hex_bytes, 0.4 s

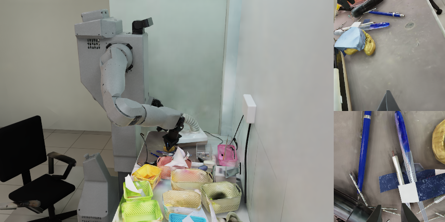R 11 816 1607, -23 95 23, 63 -4 78, 18. L -57 806 1883, 3 42 -91, -91 38 15, 0. Camera 883, 0 34 94, 100 0 0

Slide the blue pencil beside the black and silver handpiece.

8AB7498A67E08808D5CC5800800800800800800FFF
